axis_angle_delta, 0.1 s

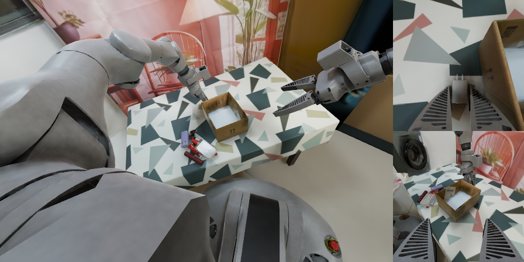R 495 -9 211, 11 76 -64, 99 -14 0, 118. L 640 338 27, 17 -26 -95, -85 -53 0, 42. Base. Head 25 54. Camera 29 48 643, 52 36 -78, 32 -92 -22

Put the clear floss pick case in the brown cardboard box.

right position: 0.0 0.0 0.0; rotation: -0.35 -0.49 -0.80 0.1
left position: 0.0 -0.1 0.0; rotation: -0.94 0.31 -0.17 0.1; gripper: 4.1
base: 0.0 0.0 0.0
